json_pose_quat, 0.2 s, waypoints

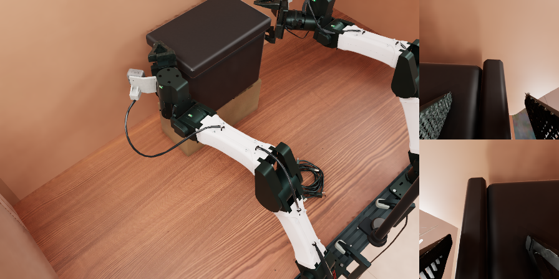R 617 -93 369, 74 68 0, -4 5 -100, 91. L 642 241 384, 88 -47 2, 0 4 100, 91. Camera -32 650 1090, 44 -38 -81, -65 -76 0
{"right": {"position": [0.617, -0.093, 0.369], "rotation": [0.658, -0.637, 0.304, -0.263], "gripper": 0.091}, "left": {"position": [0.642, 0.241, 0.384], "rotation": [0.618, 0.594, 0.373, 0.356], "gripper": 0.091}}

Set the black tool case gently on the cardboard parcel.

{"right": {"position": [0.618, -0.105, 0.366], "rotation": [0.657, -0.634, 0.311, -0.267]}, "left": {"position": [0.641, 0.247, 0.384], "rotation": [0.617, 0.594, 0.374, 0.356]}}
